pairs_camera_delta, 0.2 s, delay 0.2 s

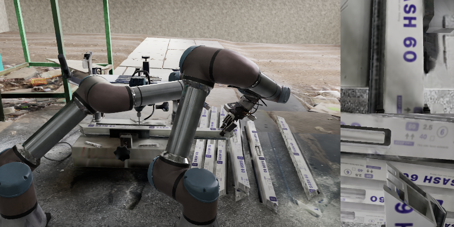R 265 94 1450, -58 75 31, -2 36 -93, 41. L 89 83 1452, -18 91 37, 3 -37 93, 41. Camera 772, 1 -93 -37

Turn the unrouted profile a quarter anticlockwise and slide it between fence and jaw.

R: position x=-17 y=-1 z=+0 rotation rx=+0.2 ry=-0.2 rz=+0.6 grip=-40 | L: position x=-17 y=-3 z=+0 rotation rx=+0.2 ry=-1.8 rz=+4.5 grip=-40
